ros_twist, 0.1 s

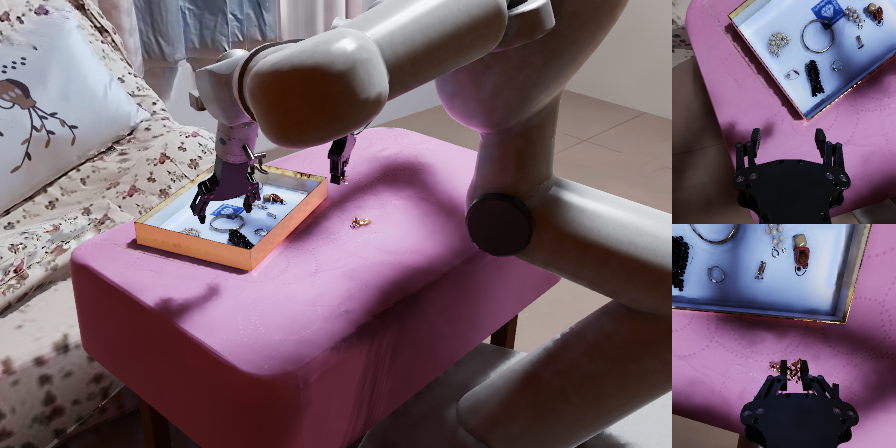R 340 -68 87, 14 2 -99, 12 -99 0, 16. L 402 212 132, 35 -25 -90, -59 -81 0, 69. Camera -234 1141 704, 38 -79 -47, -90 -43 0

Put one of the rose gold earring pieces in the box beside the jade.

right_twist: {linear: {x: 0.232, y: 0.038, z: -0.059}, angular: {x: 0.00, y: 0.08, z: 0.34}}
right_gripper: {position: 0.009}
left_twist: {linear: {x: 0.000, y: 0.000, z: 0.000}, angular: {x: 0.00, y: 0.00, z: 0.00}}
left_gripper: {position: 0.069}
